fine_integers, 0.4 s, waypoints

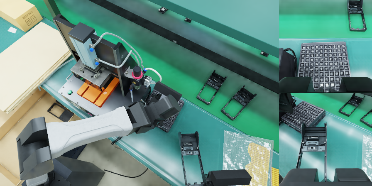R 307 -293 102, 62 43 -66, 54 -84 -4, 3. L 433 -45 92, 67 -2 -74, -6 -100 -2, 12. Camera 202 -94 745, 37 22 -90, 51 -86 0
30691,-29304,10175,-25372,-7275,-11350,321,43333,-4485,9173,29306,-934,11273,1160

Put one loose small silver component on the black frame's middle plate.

30422,-28344,11909,-24734,-7698,-11837,0,43795,-5778,6685,29187,-427,11657,1149
